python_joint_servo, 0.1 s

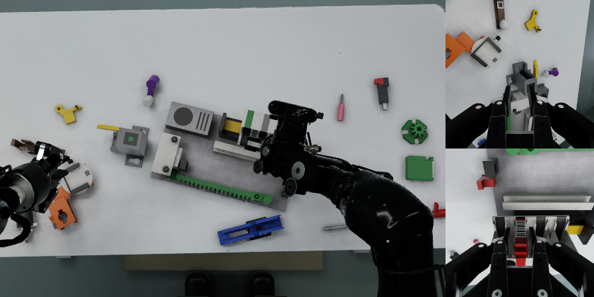R joints 107 5 -49 69 21 9 -38, 422 -93 114, 25 -7 -97, 26 96 0, 30. L joints -123 67 62 -104 -31 2 24, 374 339 202, 43 -19 -88, 86 -19 46, 27. Camera 186 27 1243, 21 0 -98, -1 -100 0
right.servo_j([1.876, 0.086, -0.849, 1.200, 0.369, 0.153, -0.662])
right.gripper.move(0.030)
left.servo_j([-2.154, 1.176, 1.078, -1.818, -0.549, 0.033, 0.419])
left.gripper.move(0.027)

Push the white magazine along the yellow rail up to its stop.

right.servo_j([1.958, 0.050, -0.827, 1.274, 0.394, 0.153, -0.688])
left.gripper.move(0.028)
